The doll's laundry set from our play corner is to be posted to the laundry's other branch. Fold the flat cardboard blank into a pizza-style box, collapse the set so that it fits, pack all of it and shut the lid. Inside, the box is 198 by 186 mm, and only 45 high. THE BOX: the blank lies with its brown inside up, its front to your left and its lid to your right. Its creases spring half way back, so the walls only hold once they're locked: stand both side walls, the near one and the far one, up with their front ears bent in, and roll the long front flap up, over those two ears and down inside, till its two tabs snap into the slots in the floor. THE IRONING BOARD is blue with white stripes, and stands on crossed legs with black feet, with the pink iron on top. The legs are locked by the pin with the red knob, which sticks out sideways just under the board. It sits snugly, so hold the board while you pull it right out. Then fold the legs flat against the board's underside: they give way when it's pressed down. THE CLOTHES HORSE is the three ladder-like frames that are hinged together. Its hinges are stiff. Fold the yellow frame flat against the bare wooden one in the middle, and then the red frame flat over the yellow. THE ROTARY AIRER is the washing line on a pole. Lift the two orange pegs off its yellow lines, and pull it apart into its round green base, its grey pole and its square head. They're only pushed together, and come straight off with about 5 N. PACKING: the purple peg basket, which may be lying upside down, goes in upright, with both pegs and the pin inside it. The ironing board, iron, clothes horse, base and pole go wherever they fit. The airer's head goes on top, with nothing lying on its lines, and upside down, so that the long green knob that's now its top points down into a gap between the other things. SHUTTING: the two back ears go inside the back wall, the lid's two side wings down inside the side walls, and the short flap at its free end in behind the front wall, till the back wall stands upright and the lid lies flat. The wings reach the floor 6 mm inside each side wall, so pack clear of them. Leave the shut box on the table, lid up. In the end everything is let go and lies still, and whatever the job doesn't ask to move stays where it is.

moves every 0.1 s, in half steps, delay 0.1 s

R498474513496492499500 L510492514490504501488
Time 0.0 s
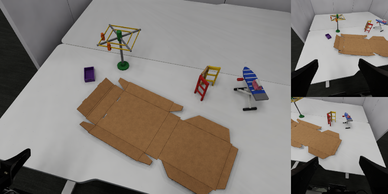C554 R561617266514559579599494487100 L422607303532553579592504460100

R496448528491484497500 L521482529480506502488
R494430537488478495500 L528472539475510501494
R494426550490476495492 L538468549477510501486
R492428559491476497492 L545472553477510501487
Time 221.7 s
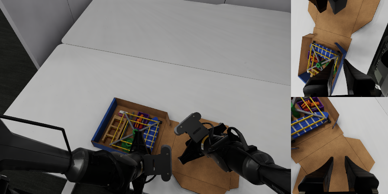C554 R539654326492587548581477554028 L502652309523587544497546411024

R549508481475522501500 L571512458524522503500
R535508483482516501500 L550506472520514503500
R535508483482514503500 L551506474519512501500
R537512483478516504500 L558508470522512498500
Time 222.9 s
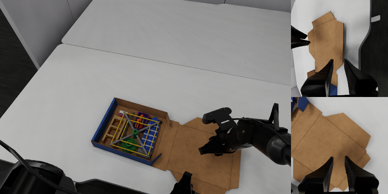C554 R556656322493597525595499531028 L530659289540572556476568431027

R543514475473526529500 L504492507508498498500
R542514473474526533500 L504492505508498498500
R538512474477526536500 L504494505506498498500
R534512475480524539500 L502494506506496498500
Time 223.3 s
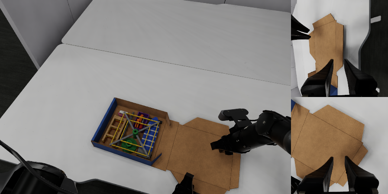C554 R564658320482597516598515514028 L531659289541571557476569431027

R530510476483524543500 L503496503
R529508479486524544500 L502496501
R527506479488524545500
R525504480492522544500
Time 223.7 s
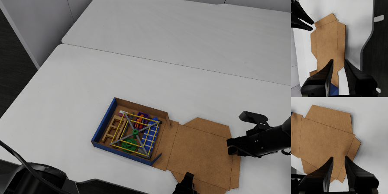C554 R571660318465593514593536496028 L531659289541570559477570433027

R512502484495514531500
R509500487498512530500
R509500489498512530500
R507500488499512532500
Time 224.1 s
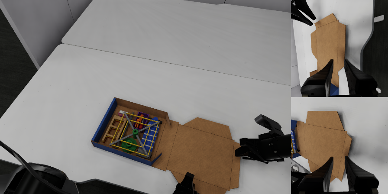C554 R575661316453587516586549486028 L531659289541569559477571433027

R501498489499506523500
R500496492500506521500
R502496491502506522500
R503496491503508524500
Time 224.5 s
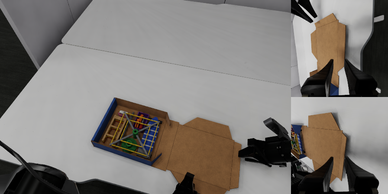C554 R578661315445581520578559479028 L531659289541569559477571433027

R505496490504510526500
R500496492502506522500
R494494495503502516500
R491492497501498510500
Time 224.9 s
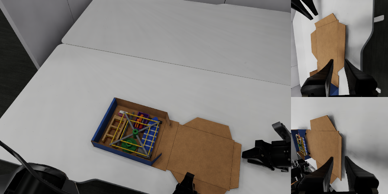C554 R580662315439575525571566475028 L531659289541569559477571433027

R488492495500496508500
R490492495500496508500
R488494495500496508500
R493494496500498506500
